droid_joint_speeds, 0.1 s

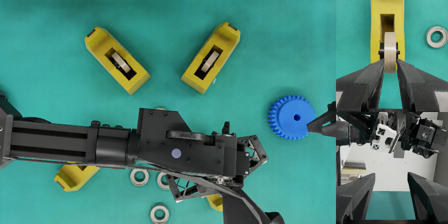R joints -39 -48 86 -60 -68 -53, -13 -226 235, -25 96 13, -7 -15 99, 36. L joints -5 35 -35 -14 84 61, -92 -66 160, -24 -8 -97, -41 91 3, 12. Camera -1 13 722, 2 0 -100, 1 -100 0

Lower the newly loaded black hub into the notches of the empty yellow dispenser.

[0.00, -0.01, 0.00, -0.01, 0.00, 0.01, 0.43, -0.01, 0.04, 0.23, 0.00, -0.23, 0.00, 1.00]
